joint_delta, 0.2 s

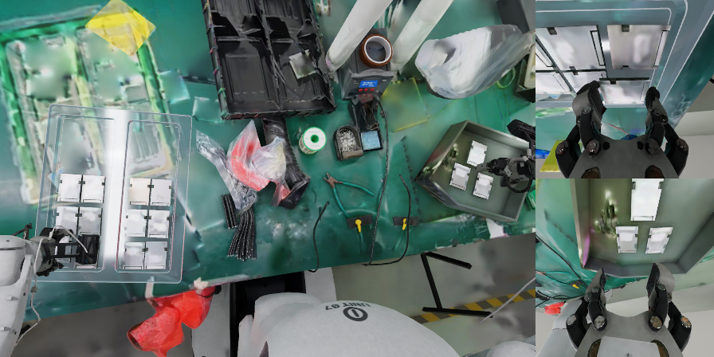R joints -24 -12 24 -73 -3 15 80, 369 -563 142, 0 0 -100, -33 -94 0, 75. L joints -36 15 63 -88 121 -50 20, 194 595 44, 1 0 -100, -100 7 -1, 72. Camera 292 199 970, 8 -15 -99, -2 -99 15

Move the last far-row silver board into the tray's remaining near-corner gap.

R500500500500500500500501 L564483482509467542486486
